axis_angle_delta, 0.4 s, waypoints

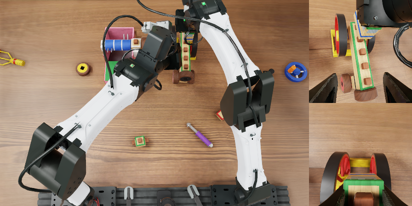R 553 -94 153, 49 1 -87, 0 -100 -1, 31. L 419 -30 210, 65 -39 -65, -17 -91 37, 50. Camera 20 23 905, 32 0 -95, -2 -100 -1

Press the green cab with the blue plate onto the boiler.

right position: -1.0 0.4 1.1; rotation: -0.10 -0.47 -0.88 2.3; gripper: 0.0
left position: 0.0 0.0 0.0; gripper: 5.0
